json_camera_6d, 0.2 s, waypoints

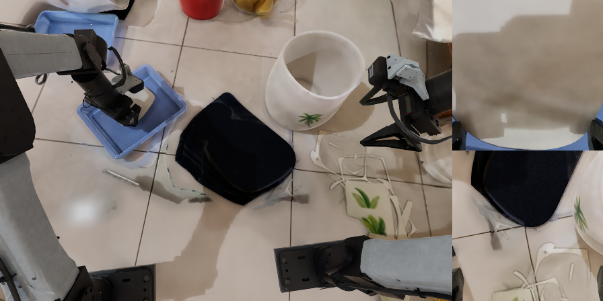R 273 -58 409, -51 27 81, 27 -85 45, 97. L -306 -104 627, -6 32 95, 85 51 -12, 88. Camera 621, 6 -30 -95
{"right": {"position": [0.273, -0.058, 0.409], "rotation": [-0.814, -0.450, -0.366, 0.268, -0.852, 0.450], "gripper": 0.097}, "left": {"position": [-0.306, -0.104, 0.627], "rotation": [0.519, -0.800, 0.303, 0.853, 0.508, -0.119], "gripper": 0.088}}

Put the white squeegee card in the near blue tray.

{"right": {"position": [0.273, -0.058, 0.409], "rotation": [-0.814, -0.450, -0.366, 0.268, -0.852, 0.450], "gripper": 0.098}, "left": {"position": [-0.313, -0.100, 0.634], "rotation": [0.519, -0.799, 0.303, 0.853, 0.508, -0.122], "gripper": 0.048}}
